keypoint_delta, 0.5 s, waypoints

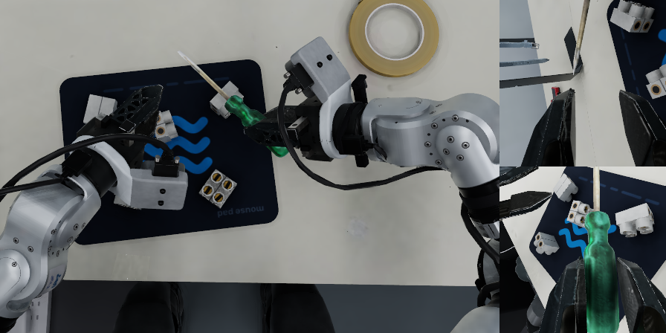R 37 631 135, -77 62 16, 58 58 57, 24. L -80 620 153, 47 51 72, -17 85 -49, 33. Camera 728, 4 99 14, 100 -4 0

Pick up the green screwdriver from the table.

R501498501513512516485485489 L533494507496497504508504492
